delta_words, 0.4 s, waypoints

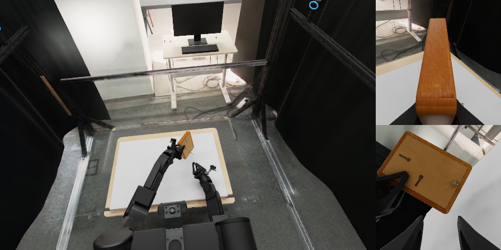R 12 1120 625, -46 -10 88, 44 83 33, 40. L -70 1035 711, 56 31 77, 83 -17 -53, 21. Camera 1202, -3 76 65, 100 3 0

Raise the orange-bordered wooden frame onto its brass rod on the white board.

R right 21 up 16 near 29 tipaway 1 cw 1 open 1 L right 37 down 21 away 21 tipaway 11 cw 7 tipleft 15 close 21
